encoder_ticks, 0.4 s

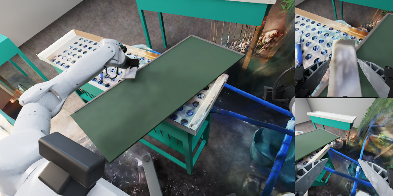R joints -62 -27 71 -104 73 53 -8, 553 -299 220, 78 21 -60, 27 -96 2, 82. L joints 29 -36 -29 -80 -119 41 62, 582 363 108, 51 21 -84, 34 -94 -3, 76. Camera 66 -187 744, 45 44 -78, 47 -85 -21
1347,1742,2859,869,2877,2649,1959,82,2374,1636,1722,1134,690,2511,2751,76

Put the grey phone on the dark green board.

1347,1742,2859,869,2877,2649,1959,82,2381,1541,1742,1074,666,2431,2863,34
